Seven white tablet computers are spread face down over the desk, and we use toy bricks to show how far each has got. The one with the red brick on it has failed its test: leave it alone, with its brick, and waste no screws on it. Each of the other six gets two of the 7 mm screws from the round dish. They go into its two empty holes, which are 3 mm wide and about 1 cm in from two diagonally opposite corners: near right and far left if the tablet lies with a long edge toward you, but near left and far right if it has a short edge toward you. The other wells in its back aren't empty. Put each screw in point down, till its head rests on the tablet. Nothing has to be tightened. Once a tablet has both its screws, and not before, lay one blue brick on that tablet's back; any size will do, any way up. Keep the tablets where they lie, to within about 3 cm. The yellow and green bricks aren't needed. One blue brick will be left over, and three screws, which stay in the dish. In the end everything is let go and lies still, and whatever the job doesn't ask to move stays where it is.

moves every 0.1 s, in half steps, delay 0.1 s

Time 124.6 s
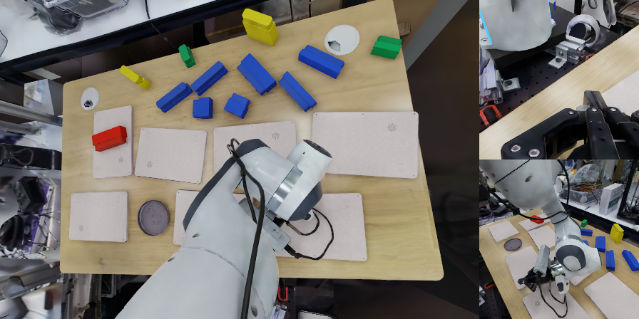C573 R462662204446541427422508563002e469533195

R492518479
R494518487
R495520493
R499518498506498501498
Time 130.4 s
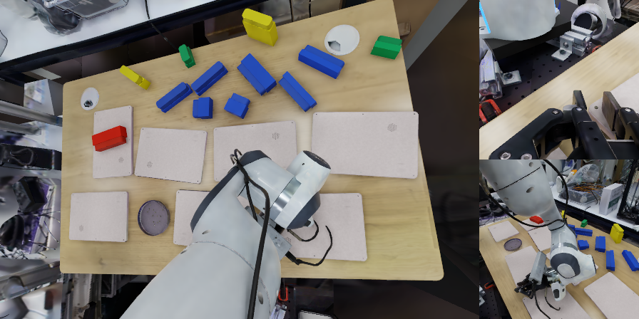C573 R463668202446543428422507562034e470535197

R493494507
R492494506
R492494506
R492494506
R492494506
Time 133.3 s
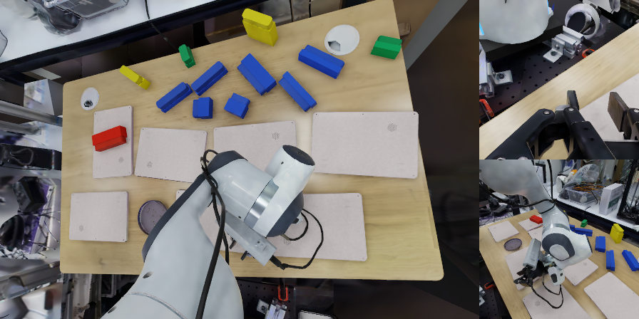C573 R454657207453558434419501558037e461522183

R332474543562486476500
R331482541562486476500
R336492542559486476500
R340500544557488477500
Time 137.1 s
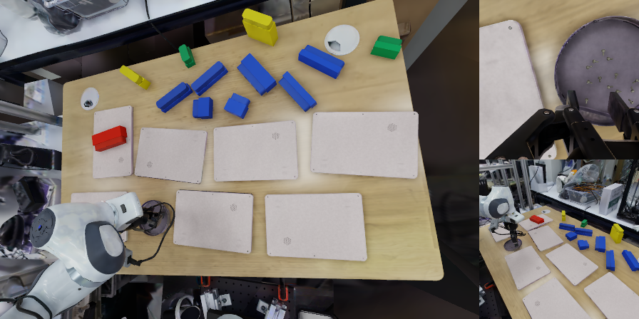C573 R387667227499600495404500529034e434515169

R503500498502500499482
R503504498502500499492
R502508499
R502510499
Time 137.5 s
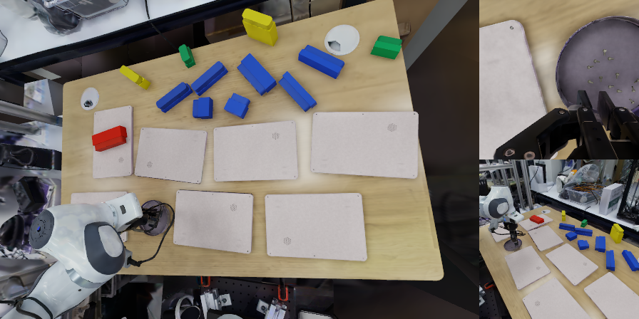C573 R388667227500600496404501529016e434515169

R500514500
R498518501
R498520501
R496522501
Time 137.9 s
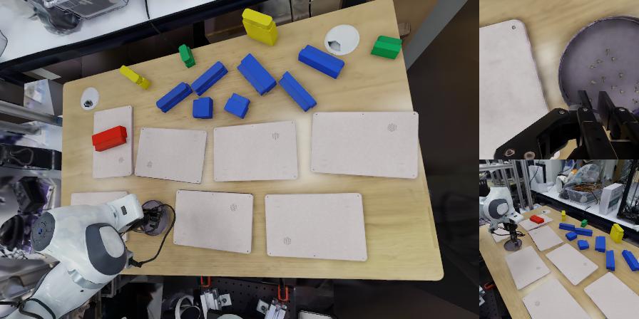C573 R389667227500600497404501529016e434515169

R494524502
R493526500
R493526500
R493524500
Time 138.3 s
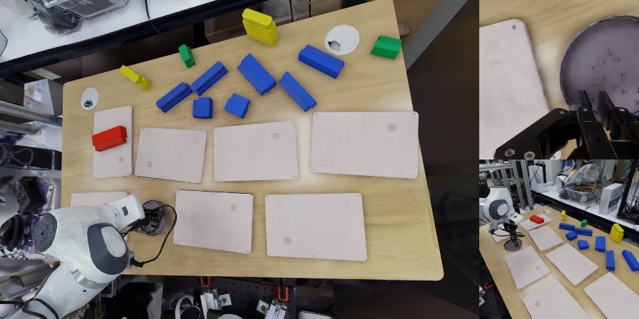C573 R389668227500600498404501529016e434515170

R494522502
R492522503
R492520503
R492520503
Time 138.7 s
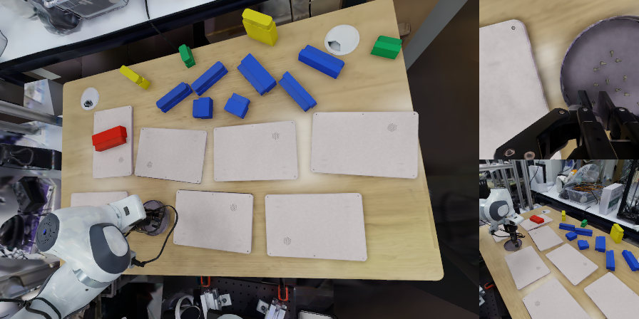C573 R389669227500600497404501529016e434516171

R492520503
R492520503
R492520503
R492520503
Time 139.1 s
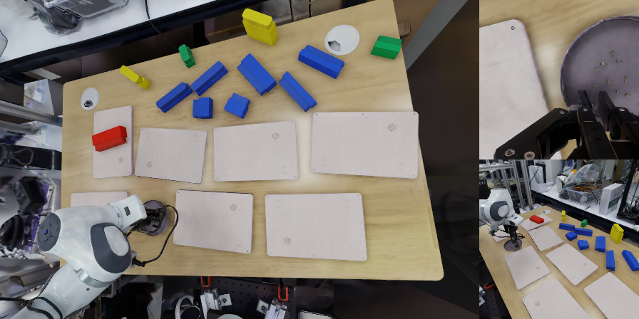C573 R389670227500600497404501529016e434516171

R492520503497500502494
R492520503497500502494
R492518503
R492514506
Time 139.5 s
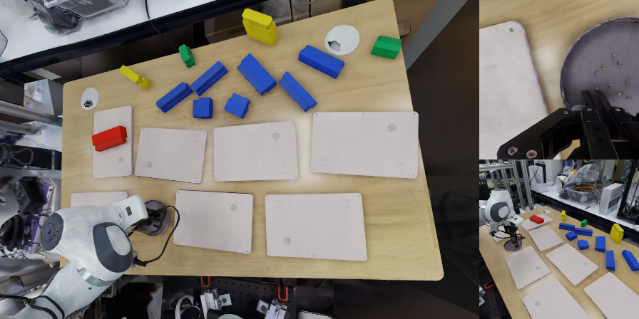C573 R389671226500600497404501529010e433517172

R495508506
R497504507
R496504505
R498504504
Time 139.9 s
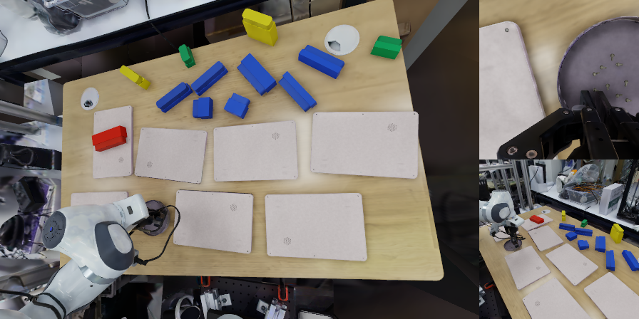C573 R388672227499600497404500529009e433517174

R500504503
R500504503
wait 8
R500504500500500500490
R500504500500500500490
R500504500500500500493
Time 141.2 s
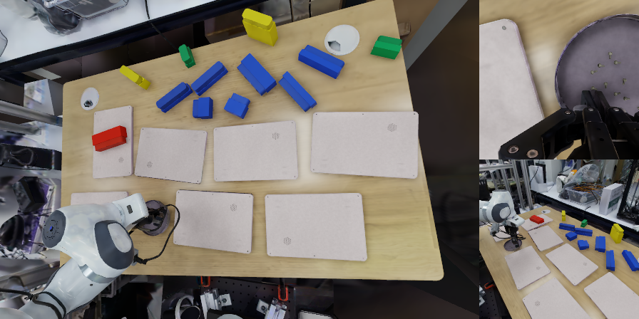C573 R388672227499600497404500529002e433517174

R502504499
R502504499
R502504499
R502504499
R502504499
R502504499
R502502499
R502504499
R502504499
R502502499
R502504499
R502504499
R502502499
R502504499
R502504499
R502504499
R502504499
R502504499
R502504499
R502504499
R502490499
R502480499498502501498
R506458501492502503498
R510438503487504506498
R528416515473506514498
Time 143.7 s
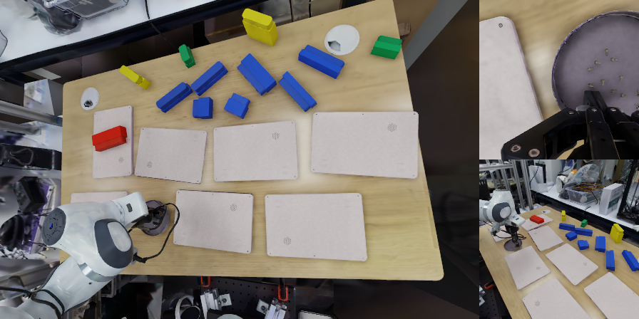C573 R387671229497600494405499531002e434517174

R543400526463508521498
R564400545452508526498
R573410559448510530498
R577430568443510533498
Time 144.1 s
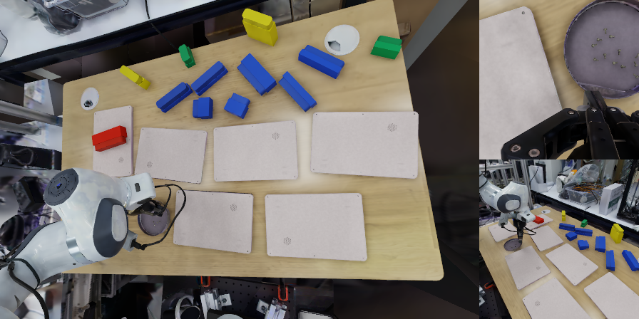C573 R397659236488596474407498537002e439517174

R574448577439510535498
R565470582436512538498
R558484586434512539498
R548496586437510539498
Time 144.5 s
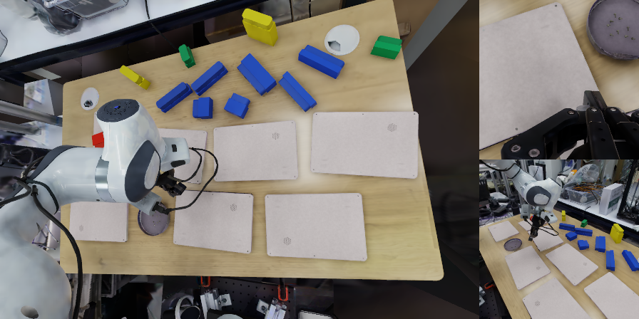C573 R415654248472580446411499545002e449527190

R541502586439510538498
R528504578445508534498
R516502572451506532498
R502498558461506528498
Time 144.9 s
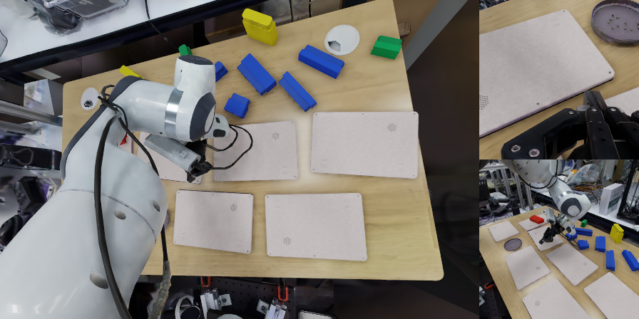C573 R424658256461561431413501549002e456544206

R491494546467504523498
R484488536475504517498
R479480529482504513498
R476474525488504511498
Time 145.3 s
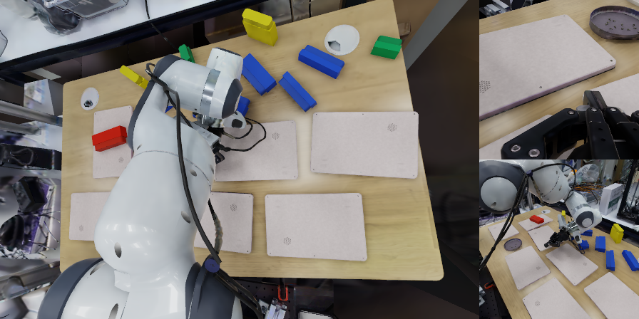C573 R426664260457547423413502550002e460562216

R474470518491504511498
R473466514494504509498
R474464511496502508498
R473460510496502508498
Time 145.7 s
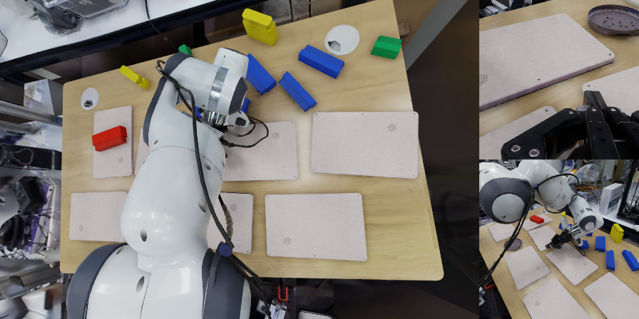C573 R427666262456546423414502550002e460567217

R473458510497502507498
R473456507497502507498
R473456507497502507498
R475456506497502507498
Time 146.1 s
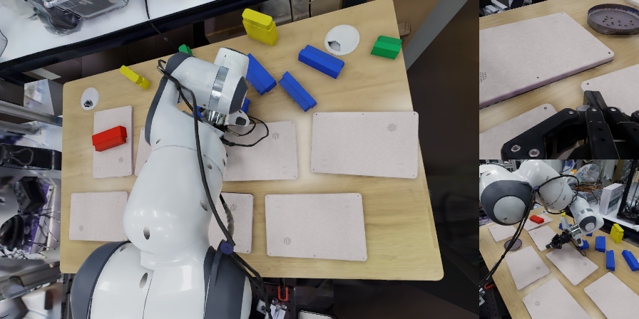C573 R426666262456545423414502550002e460568217

R475456506497502507498
R477462506499502506498
R485472503
R493482500
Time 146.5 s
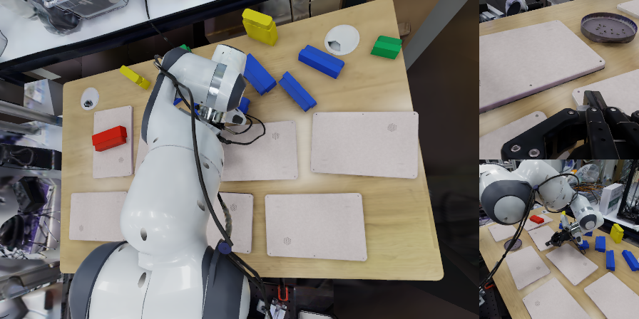C573 R423662263454543423414500551002e460567217

R499488496
R502494496
R501498494
R501500494
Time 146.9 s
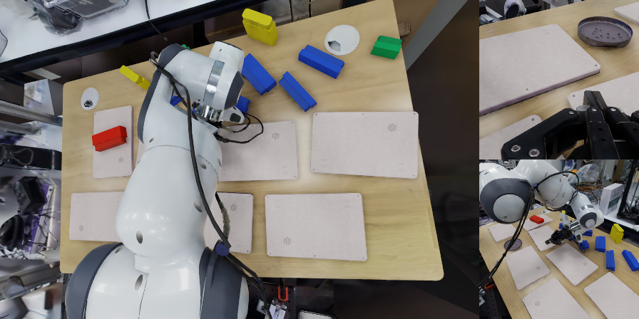C573 R423660263454544423414499551002e460567217

R501502494
R501502494
hold
hold
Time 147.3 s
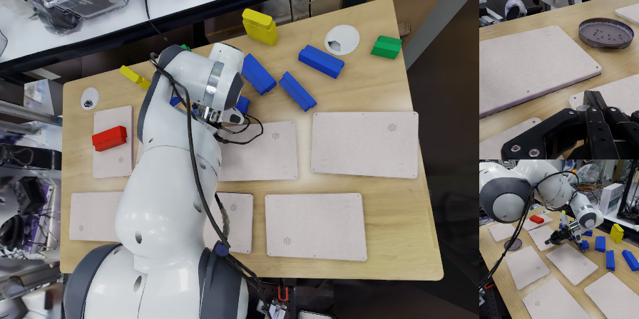C573 R423660262454543422414500551002e460566217

hold
R501502504
R501504504
R500504503
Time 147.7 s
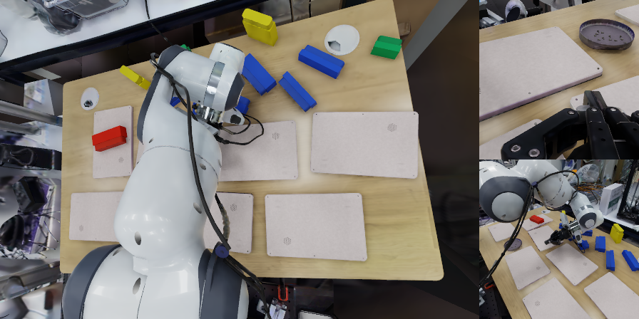C573 R423660262454543422414500551002e460566217

R500504503
hold
hold
hold
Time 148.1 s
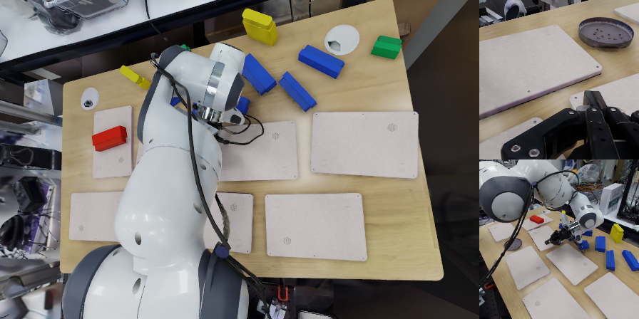C573 R423661263454543423414500551002e460566217

R496502488
R494502477
R489504464
R488504455
R489504454
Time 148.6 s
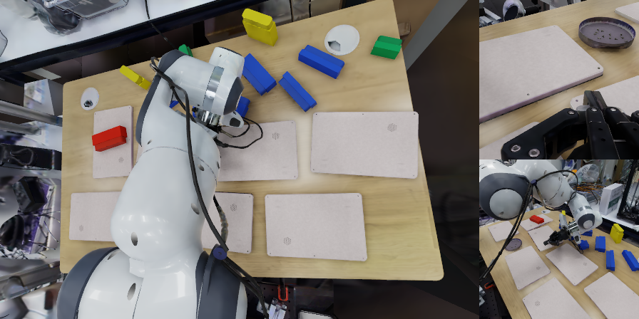C573 R422662259453543423415501552002e460563216

R491506455
R493506463
R494508470
R496510481
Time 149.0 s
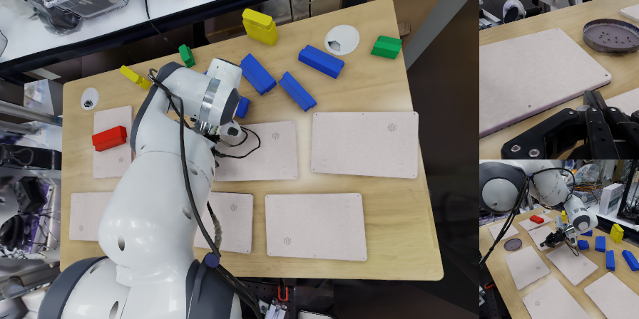C573 R420663254454543423414501552002e459559215

R498510487
R500510493
R500510497
R502508499
